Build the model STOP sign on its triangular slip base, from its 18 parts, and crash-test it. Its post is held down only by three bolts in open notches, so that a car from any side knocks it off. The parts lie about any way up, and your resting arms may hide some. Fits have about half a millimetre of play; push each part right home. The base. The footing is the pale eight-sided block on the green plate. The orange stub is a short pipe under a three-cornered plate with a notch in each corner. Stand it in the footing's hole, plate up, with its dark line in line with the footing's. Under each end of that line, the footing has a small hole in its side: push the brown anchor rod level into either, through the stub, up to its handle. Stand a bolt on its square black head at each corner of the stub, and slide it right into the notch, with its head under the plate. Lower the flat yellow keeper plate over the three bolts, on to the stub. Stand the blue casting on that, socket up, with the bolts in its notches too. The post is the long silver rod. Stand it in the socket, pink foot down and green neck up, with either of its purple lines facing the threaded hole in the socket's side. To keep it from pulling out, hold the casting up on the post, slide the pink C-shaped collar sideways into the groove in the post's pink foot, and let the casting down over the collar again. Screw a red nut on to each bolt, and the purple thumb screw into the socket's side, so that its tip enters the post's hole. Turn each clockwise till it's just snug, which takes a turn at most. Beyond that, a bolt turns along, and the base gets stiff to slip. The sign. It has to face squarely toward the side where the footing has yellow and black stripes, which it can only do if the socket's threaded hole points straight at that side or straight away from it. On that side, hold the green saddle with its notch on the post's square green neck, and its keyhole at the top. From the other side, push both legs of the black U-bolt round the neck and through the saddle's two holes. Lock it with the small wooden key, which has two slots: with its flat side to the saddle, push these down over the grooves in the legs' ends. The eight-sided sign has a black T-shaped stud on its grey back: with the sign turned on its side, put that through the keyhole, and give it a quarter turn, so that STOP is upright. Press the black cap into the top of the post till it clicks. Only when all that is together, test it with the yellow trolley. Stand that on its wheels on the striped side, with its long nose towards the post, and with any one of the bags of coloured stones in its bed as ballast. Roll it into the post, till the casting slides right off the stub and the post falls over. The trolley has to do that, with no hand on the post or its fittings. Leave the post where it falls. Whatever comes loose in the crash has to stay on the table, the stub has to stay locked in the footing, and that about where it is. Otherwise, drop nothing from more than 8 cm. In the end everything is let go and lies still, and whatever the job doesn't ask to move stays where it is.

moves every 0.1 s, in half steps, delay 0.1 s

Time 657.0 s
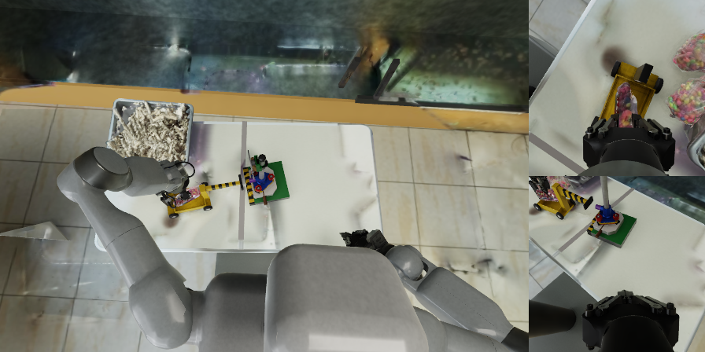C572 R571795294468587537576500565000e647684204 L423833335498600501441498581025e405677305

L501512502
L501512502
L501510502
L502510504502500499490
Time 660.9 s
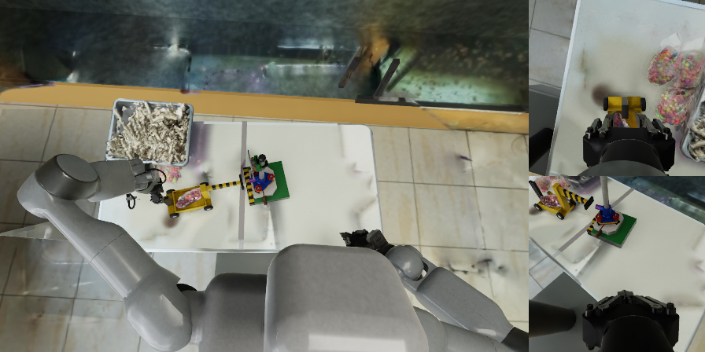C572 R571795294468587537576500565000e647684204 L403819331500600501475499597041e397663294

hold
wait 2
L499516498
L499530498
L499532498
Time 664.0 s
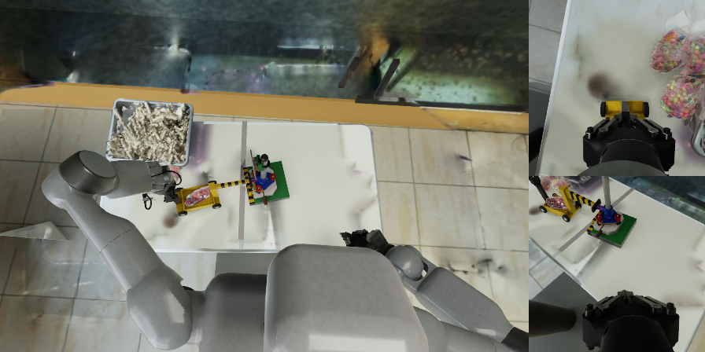C572 R571795294468587537576500565000e647684204 L413829333498600501476498597014e401673301

L557500514
L554500513
L551500512
L551500512
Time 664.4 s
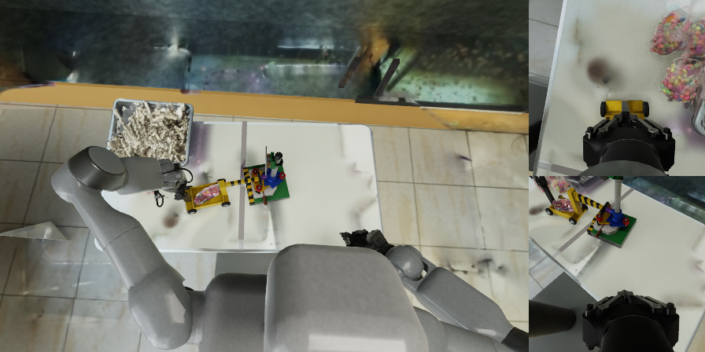C572 R571795294468587537576500565000e647684204 L422829335498600501476498597014e405673304

L551500512
L546500510
L539500509
L531500507
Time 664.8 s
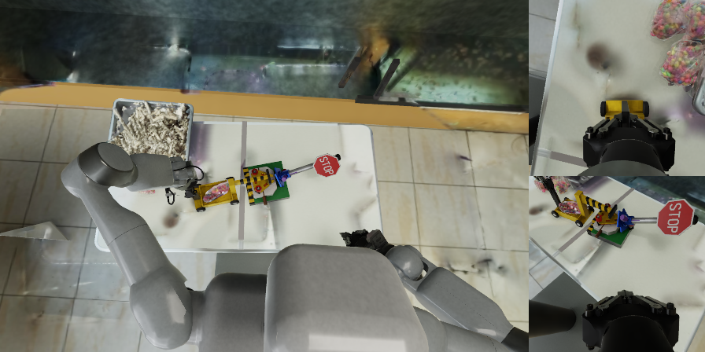C572 R571795294468587537576500565000e647684204 L431830338498600501476498597014e409674307

L518500504
L513500503
L513500504
L516500505
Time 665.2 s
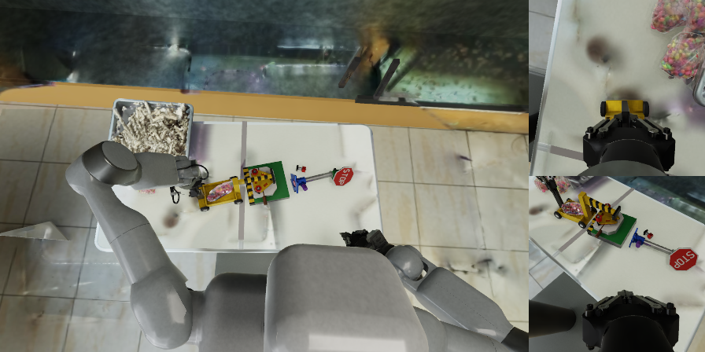C572 R571795294468587537576500565000e647684204 L435830338499600501476498597014e410675308

L515500503
L513500504
L513500504
L511500503
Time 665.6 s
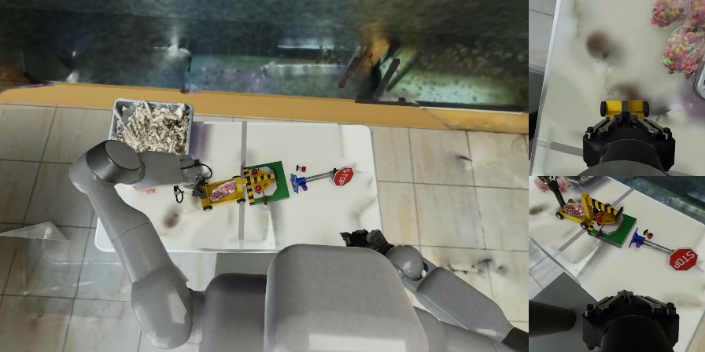C572 R571795294468587537576500565000e647684204 L438830339499600501476498597014e412675309

L505500502
hold
hold
hold
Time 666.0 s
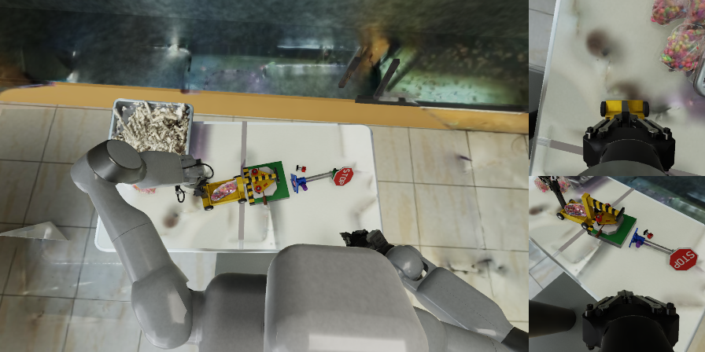C572 R571795294468587537576500565000e647684204 L439830339499600501476498597014e412675309

R500500500502500499540 L500500500500498500527
R500500500502500499540 L500500500500498500527
R498500496500500500533 L498500501500500500523
R499500498500500500515 L497500499500500500507
hold
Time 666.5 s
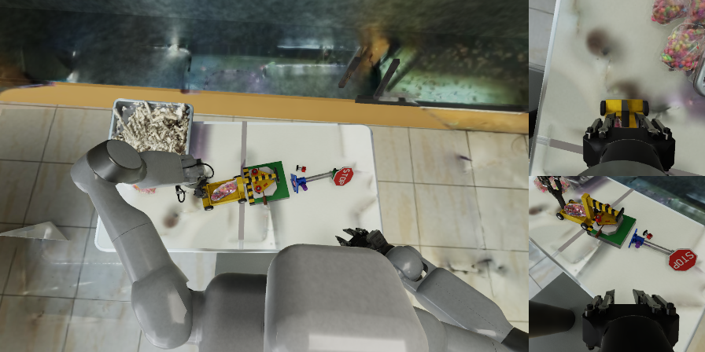C572 R571794294468587538576499565037e647684204 L439830339499600502476498597039e412675309

hold
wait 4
L500472500
L500444500
L499428503
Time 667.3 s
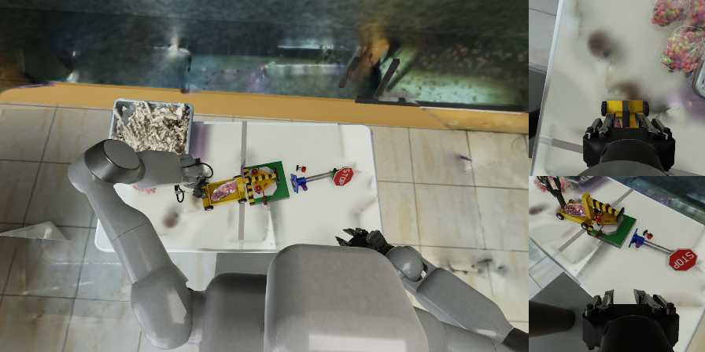C572 R571794294468587538576499565039e647684204 L439826339499600501475498597039e411673308

L495436498
L494452497
Re505488513 L494462497
Re504486516 L494468497
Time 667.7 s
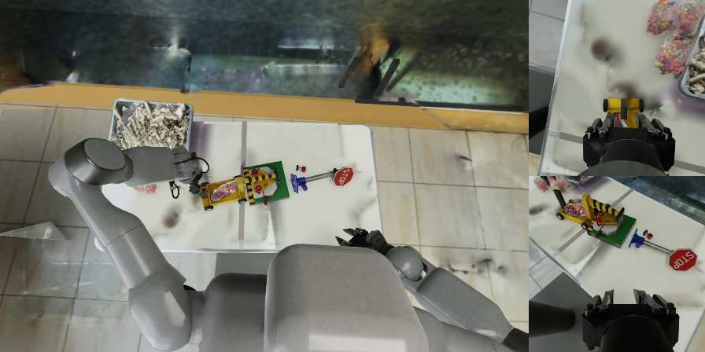C572 R571794294468587538576499565039e647684204 L438815339499600502476498597039e408663304

L492472497
L494478497
L495482498
L497484499
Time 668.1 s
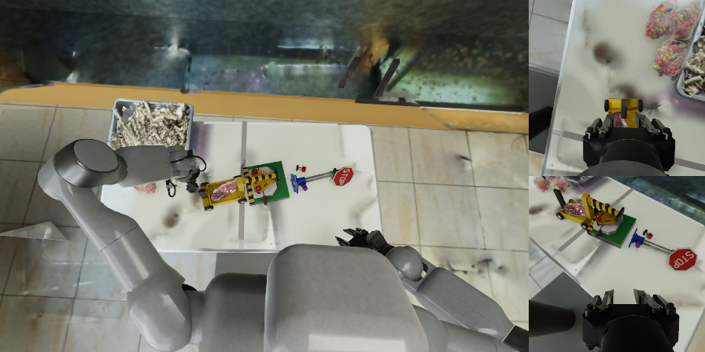C572 R571795294468587538576499565039e648682206 L436810339499600502476498597039e407659302

L497486499
L496486497
L495486498
Re502490512 L497490499
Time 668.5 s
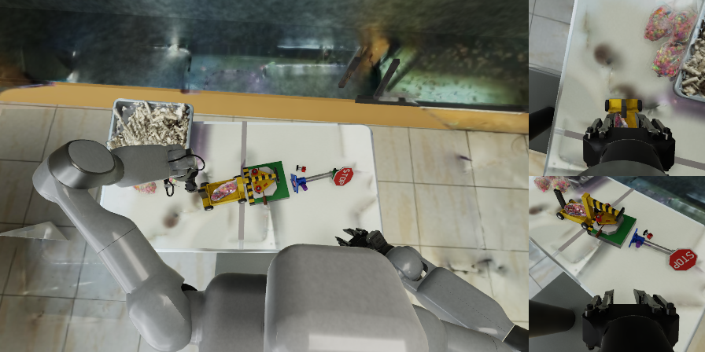C572 R571795294468587538576499565039e648682206 L436807339499600502476498597039e406657300

Re504490512 L499496498
L499498498
hold
hold
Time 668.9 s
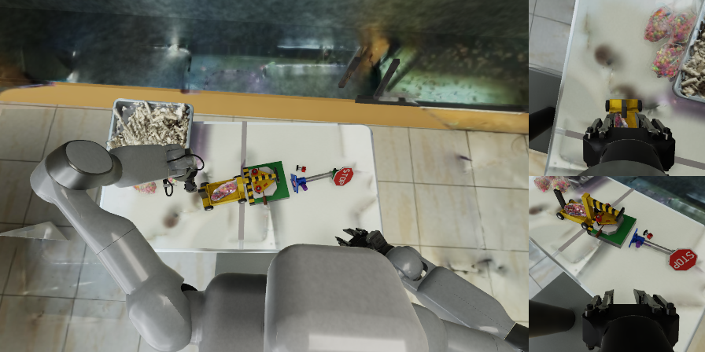C572 R571795294468587538576499565039e648681207 L435806338499600502476498597039e406656300

hold
hold
hold
hold
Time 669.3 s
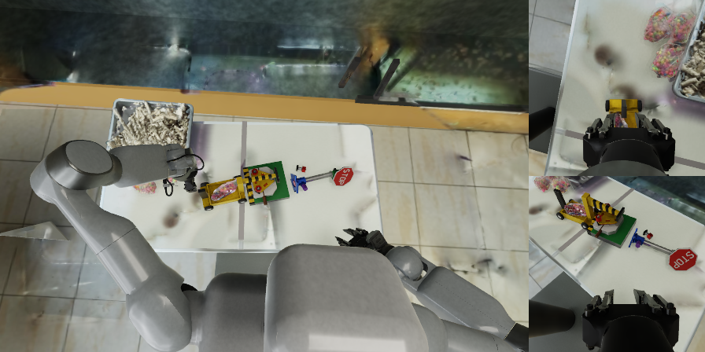C572 R571795294468587538576499565039e648681207 L435806338499600502476498597039e406656300

hold
hold
hold
hold
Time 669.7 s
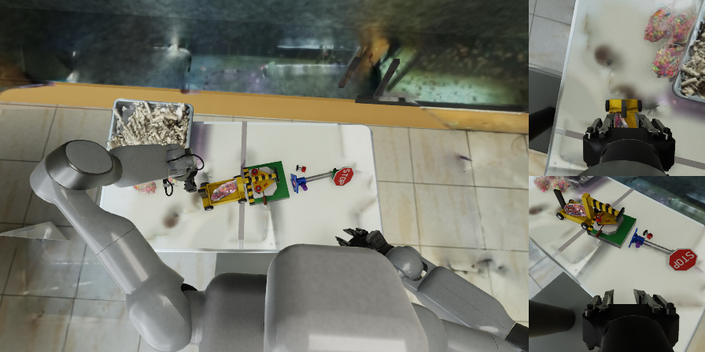C572 R571794294468587538576499565039e648681207 L435806338499600502476498597039e406656300

hold
hold
hold
hold
